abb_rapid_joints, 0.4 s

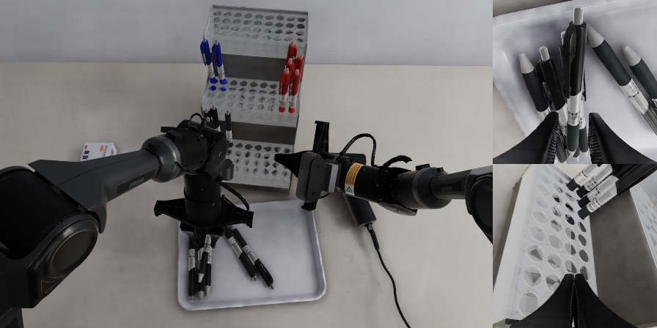R joints 14 127 -56 -57 -49 -24, 423 -36 75, 45 80 -38, 74 -11 66, 0. L joints -33 120 -77 -8 66 -23, 267 99 48, -25 3 -97, -9 -100 -1, 22. Camera 12 5 718, 52 4 -85, 4 -100 -2
T_ROB_R: MoveAbsJ [14.0,127.1,-56.4,-57.0,-49.3,-23.9], vmax, fine, tool0;
T_ROB_R: g_MoveTo 0.0;
T_ROB_L: MoveAbsJ [-33.1,120.5,-76.6,-8.4,65.5,-23.5], vmax, fine, tool0;
T_ROB_L: g_MoveTo 22.3;

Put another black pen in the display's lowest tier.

T_ROB_R: MoveAbsJ [14.0,127.6,-56.0,-57.5,-48.4,-23.4], vmax, fine, tool0;
T_ROB_L: MoveAbsJ [-33.4,121.9,-74.2,-8.8,61.2,-23.0], vmax, fine, tool0;
T_ROB_L: g_MoveTo 22.9;
